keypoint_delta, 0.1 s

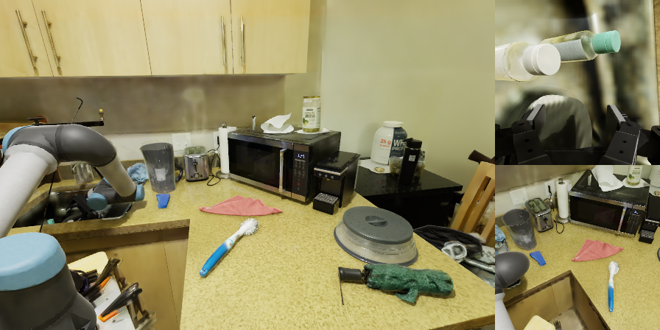R -892 600 1002, -79 61 -7, -62 -78 10, 60. Camera 542, -1 33 94, 100 2 0

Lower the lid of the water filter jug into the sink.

R523454499507506500500501507
